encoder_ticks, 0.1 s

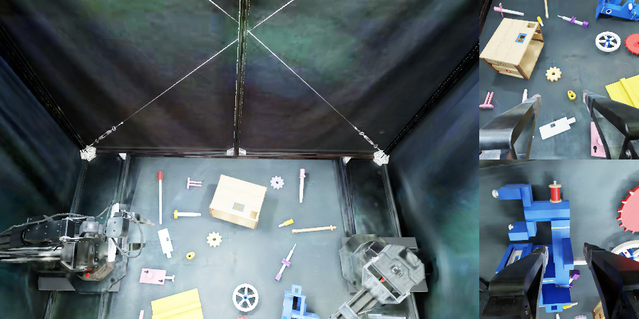R joints 40 17 4 -7 76 -38, -233 -151 96, 17 -4 -98, 16 99 -1, 38. L joints 8 -65 54 -1 44 8, 36 248 263, 9 -83 -55, -99 -5 -9, 46. Camera -214 21 1231, 45 -3 -89, 0 -100 3
2501,2244,2090,1973,2916,1619,38,2144,1309,2659,2037,2554,2143,46

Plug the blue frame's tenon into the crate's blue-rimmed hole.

2502,2267,2097,1969,2918,1616,38,2144,1309,2659,2037,2554,2143,45
